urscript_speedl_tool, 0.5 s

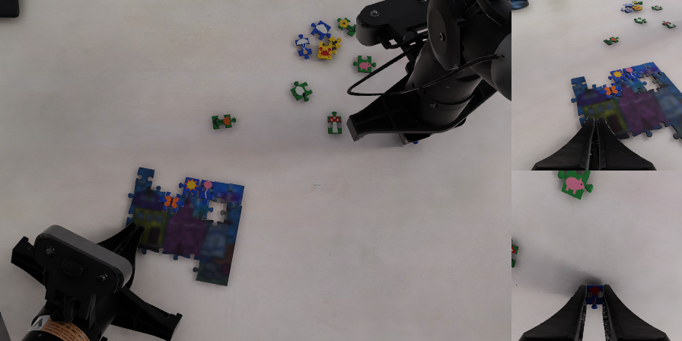R 208 814 315, 0 100 -1, 94 1 35, 13. L -74 820 195, 37 50 78, 90 1 -44, 1. Camera 831, 5 95 31, 100 -6 0

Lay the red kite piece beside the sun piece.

speedl(in_tool([0.012, -0.131, -0.025, 0.00, 0.00, 0.26]), a=5) # right
rq_move(233) # right
speedl(in_tool([0.000, 0.000, 0.000, 0.00, 0.00, 0.00]), a=5) # left
rq_move(252) # left
